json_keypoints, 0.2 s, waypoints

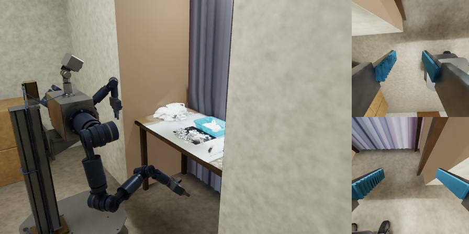R 537 -428 -114, 71 -4 -70, -5 -100 0, 92. L 543 454 101, 1 0 -100, -9 -100 0, 44. Base. Camera -313 -1470 851, 57 75 -34, 79 -61 0
{"right": {"points": [451.8, -424.2, -29.6, 540.1, -372.7, -113.6, 534.6, -484.2, -113.7]}, "left": {"points": [542.0, 454.3, 220.7, 540.3, 422.0, 100.7, 546.3, 485.8, 100.6]}, "base": [0.0, 0.0, 0.000]}

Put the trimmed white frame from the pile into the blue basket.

{"right": {"points": [451.9, -424.3, -29.5, 540.2, -372.7, -113.5, 534.7, -484.2, -113.6]}, "left": {"points": [541.9, 454.4, 220.7, 540.2, 422.4, 100.7, 546.2, 485.6, 100.6]}, "base": [5.1, 0.0, -0.010]}
